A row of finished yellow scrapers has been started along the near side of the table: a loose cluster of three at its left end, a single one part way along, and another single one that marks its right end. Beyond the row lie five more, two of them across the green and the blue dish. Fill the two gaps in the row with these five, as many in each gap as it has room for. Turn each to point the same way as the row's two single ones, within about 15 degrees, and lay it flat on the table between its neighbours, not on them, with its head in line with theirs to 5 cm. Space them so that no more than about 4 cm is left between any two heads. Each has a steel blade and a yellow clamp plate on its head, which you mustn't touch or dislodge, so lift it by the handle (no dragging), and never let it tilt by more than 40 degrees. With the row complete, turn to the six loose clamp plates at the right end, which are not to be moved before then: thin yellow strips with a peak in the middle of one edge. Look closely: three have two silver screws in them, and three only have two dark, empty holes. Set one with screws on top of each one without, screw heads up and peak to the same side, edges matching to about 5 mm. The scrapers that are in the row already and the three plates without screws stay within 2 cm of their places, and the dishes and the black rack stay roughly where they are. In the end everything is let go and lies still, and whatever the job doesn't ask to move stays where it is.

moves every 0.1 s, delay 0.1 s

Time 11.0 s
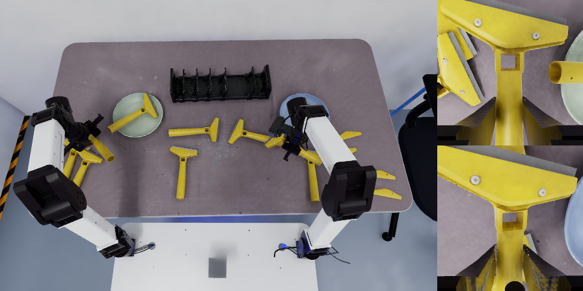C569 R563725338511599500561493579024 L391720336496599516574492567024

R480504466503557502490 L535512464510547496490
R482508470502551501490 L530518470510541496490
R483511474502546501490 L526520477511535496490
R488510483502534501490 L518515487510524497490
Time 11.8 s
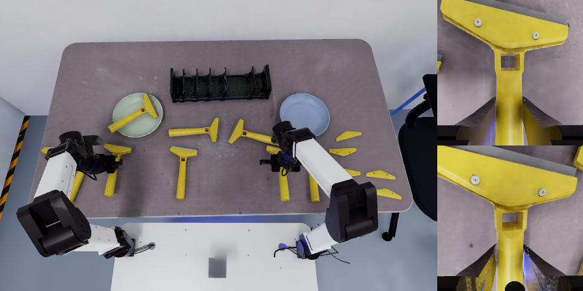C569 R559730320508599492600492499024 L406732317517596523598482501024

R499499503 L504496503503501498490
R499499503 L504496503503501498490
R499499503 L504496503503500498490
R499499502 L503496503
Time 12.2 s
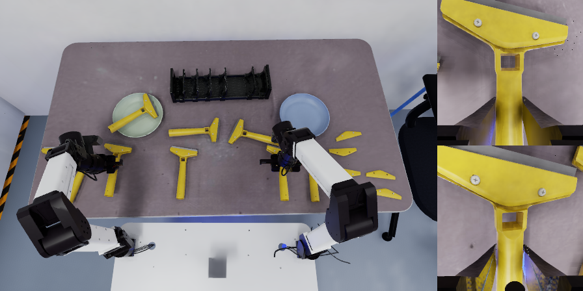C569 R559730320508599493600492498024 L406731317518595524598482500024

L502498501
hold
hold
hold
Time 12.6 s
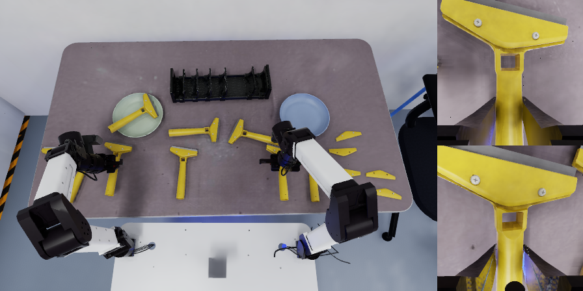C569 R559730320508599493600492498024 L407731317519595525598481500024

hold
R500504501 L499505500
R500509501 L498510499
R500516500 L498516499
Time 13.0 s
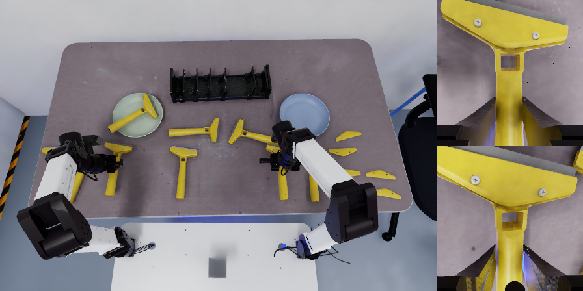C569 R558730321507600494600492498024 L407731317519595526598481500024

R501520499 L498519499
R501517500 L500517501
R501514500 L501513503
R501510500 L501508503
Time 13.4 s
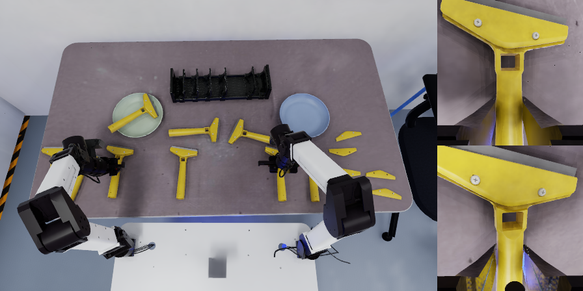C569 R558736321508600494600492498024 L406738317519595525598481501024

R501507499 L501506502
R501504499500500500520 L501503501500501500519
R502503499500500500520 L501502500500501500519
R502502499499500499515 L501501500499501500515
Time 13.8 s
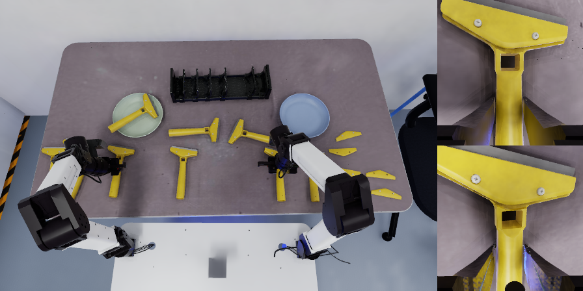C569 R558738321507600495600493498033 L407739318519595526598480500033

R501502499 L499502499
R501501499 L498503499
R501500499 L498502499
L499502499
